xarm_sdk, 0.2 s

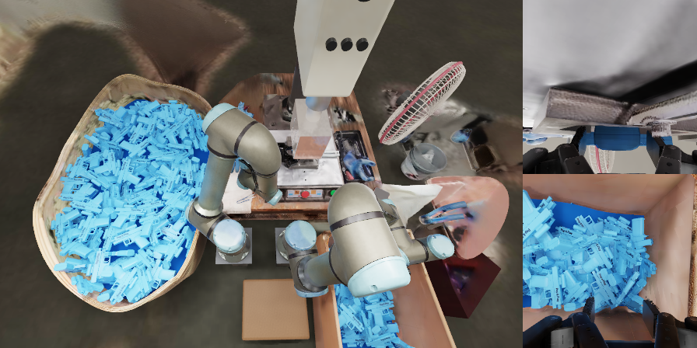R -67 -555 33, 0 0 -100, 100 3 0, 54. L 430 -162 118, 43 -78 -46, 88 48 0, 65. Camera -191 32 1082, 46 -2 -89, -1 -100 2
right.set_servo_cartesian([-67.1, -554.9, 33.0, 179.9, 0.2, 91.8])
right.set_gripper_position(521)
left.set_servo_cartesian([430.4, -162.1, 117.6, 179.9, 62.9, 118.6])
left.set_gripper_position(635)

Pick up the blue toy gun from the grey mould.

right.set_servo_cartesian([-63.7, -553.2, 36.6, 179.9, 0.1, 92.6])
right.set_gripper_position(523)
left.set_servo_cartesian([430.5, -162.1, 117.2, 179.8, 62.8, 118.5])
left.set_gripper_position(245)
